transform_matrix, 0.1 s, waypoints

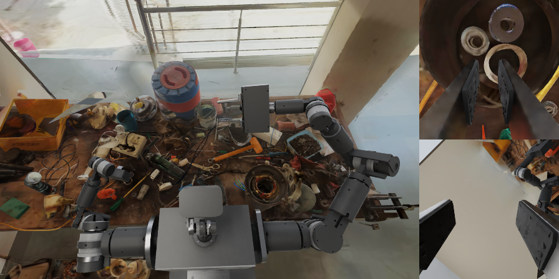R 381 -74 625, 11 98 -17, -66 -6 -75, 55. L 385 485 41, 13 -4 -99, -25 -97 1, 17. Camera -109 -31 1226, 53 1 -85, -3 -100 -3
right matrix: 0.746 -0.656 0.114 0.381 -0.198 -0.056 0.979 -0.074 -0.636 -0.753 -0.171 0.625; gripper: 0.055
left matrix: 0.959 -0.252 0.128 0.385 -0.248 -0.968 -0.044 0.485 0.135 0.011 -0.991 0.041; gripper: 0.017

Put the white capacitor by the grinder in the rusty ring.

right matrix: 0.746 -0.656 0.114 0.381 -0.202 -0.059 0.978 -0.073 -0.634 -0.753 -0.177 0.625; gripper: 0.056
left matrix: 0.961 -0.248 0.123 0.385 -0.245 -0.969 -0.036 0.485 0.128 0.004 -0.992 0.056; gripper: 0.018
